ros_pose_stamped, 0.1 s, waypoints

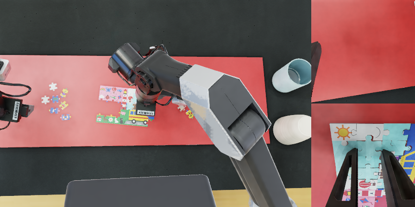R 323 -53 21, 1 0 -100, -99 12 -1, 23. L 308 272 82, 27 -6 -96, -21 -98 1, 95. Camera 150 -3 852, 19 -9 -98, -4 -100 8
right_pose: {position: {x: 0.3231, y: -0.0527, z: 0.0209}, orientation: {x: -0.662, y: 0.749, z: -0.002, w: 0.006}}
right_gripper: {position: 0.0229}
left_pose: {position: {x: 0.3080, y: 0.2716, z: 0.0823}, orientation: {x: 0.985, y: -0.102, z: 0.136, w: 0.018}}
left_gripper: {position: 0.0946}

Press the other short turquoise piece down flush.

right_pose: {position: {x: 0.3234, y: -0.0532, z: 0.0220}, orientation: {x: -0.663, y: 0.749, z: -0.004, w: 0.006}}
right_gripper: {position: 0.0167}
left_pose: {position: {x: 0.3085, y: 0.2724, z: 0.0819}, orientation: {x: 0.985, y: -0.097, z: 0.141, w: 0.015}}
